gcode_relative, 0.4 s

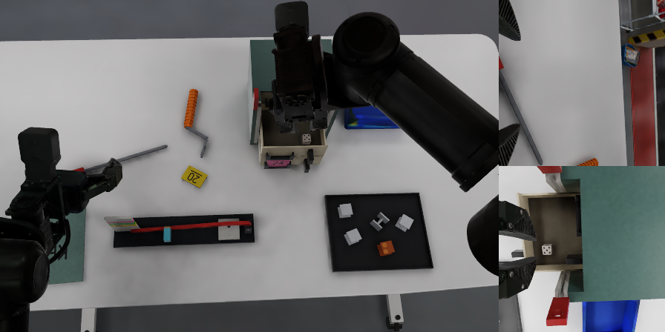R 544 -121 133, 14 -20 -97, 0 -98 21, 22. L 531 282 46, 75 -6 -66, -7 -100 0, 96. Camera 174 11 858, 38 -4 -92, -2 -100 4

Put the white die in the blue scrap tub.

T1 G91 G1 X1.9 Y-2.3 Z-13.0 A0.2 B0.3 C0.3 S28.2
